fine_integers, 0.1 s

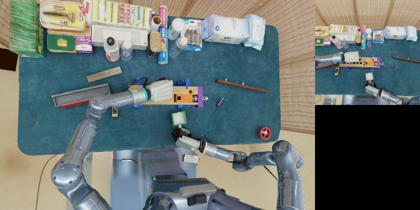R 273 -48 50, 55 5 -83, -14 99 -4, 13, tips -15 99 109, -35 112 138, -40 78 98, -55 78 85, -68 79 71. L 451 79 158, 22 -9 -97, -1 -100 9, 0, tips -9 101 103, 11 107 141, 17 79 86, 33 80 75, 51 81 70. Camera 352 246 948, 4 -20 -98, -1 -98 20
27250,-4760,5042,-1927,25501,63,1285,-1515,9932,10942,-3477,11171,13764,-3969,7834,9845,-5453,7757,8456,-6831,7919,7076,45128,7942,15759,30361,48,3346,0,-863,10129,10318,1100,10694,14123,1670,7927,8640,3281,8022,7516,5118,8072,7049

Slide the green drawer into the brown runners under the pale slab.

27812,-2558,5016,-848,25472,-383,0,-1517,9932,10946,-3471,11131,13748,-3969,7834,9845,-5452,7757,8454,-6830,7919,7075,45006,8061,15261,30498,38,3320,0,-856,10125,10359,1096,10657,14103,1669,7927,8639,3281,8022,7516,5115,8073,7041
